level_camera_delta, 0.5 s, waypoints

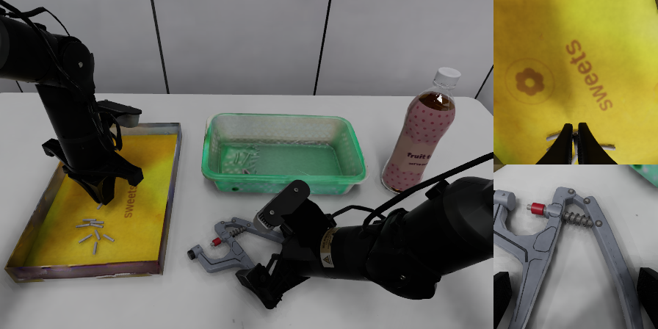R 35 429 269, -54 72 44, 65 1 76, 98. L -220 396 351, -1 100 -4, 92 0 -39, 3. Camera 445, 1 68 73, 100 -1 0

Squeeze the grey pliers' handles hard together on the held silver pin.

R500500500500500500501 L502484504503497499497
